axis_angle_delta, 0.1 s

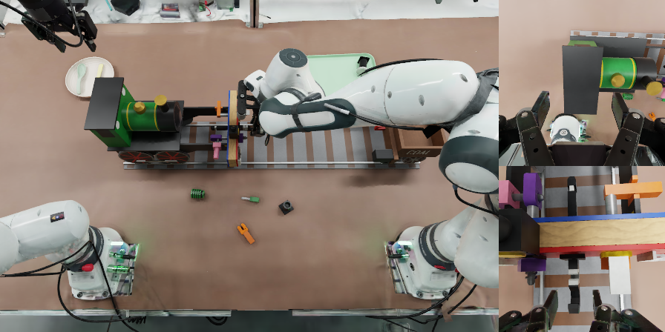R 387 12 140, -2 26 -96, 100 0 -3, 40. L 444 452 457, 0 0 -100, 3 -100 0, 70. Camera -92 21 1039, 35 1 -94, 0 -100 -1

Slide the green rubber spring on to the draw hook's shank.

right position: -0.1 -0.7 2.0; rotation: -0.30 -0.66 0.69 0.4; gripper: 4.0
left position: 0.0 0.0 0.0; gripper: 7.0
